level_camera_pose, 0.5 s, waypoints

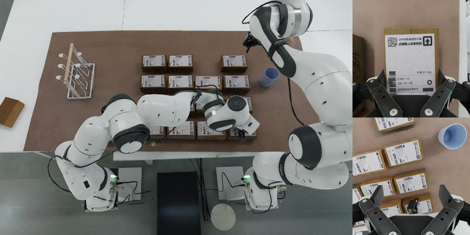R 353 818 632, 0 100 -1, 97 0 -24, 88. L 329 1105 365, 29 96 -1, -2 -1 -100, 85. Camera 1135, -1 93 37, 100 1 0
R588705408500600499597500476088 L582776341529596499498499400085

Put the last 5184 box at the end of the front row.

R588704408500600499597500476088 L581774341529596499498499400088
